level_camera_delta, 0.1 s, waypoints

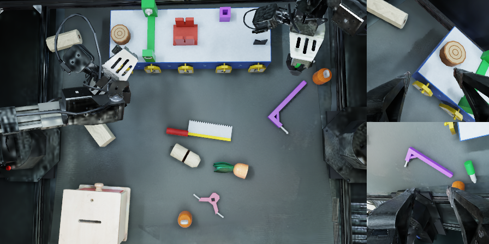R 222 703 193, 0 92 -39, 30 37 88, 43. L -234 746 225, -30 67 68, 72 -31 62, 61. Camera 868, -6 99 8, 100 6 0

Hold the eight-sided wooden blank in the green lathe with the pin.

R523567531533457492500 L445495531477461473501
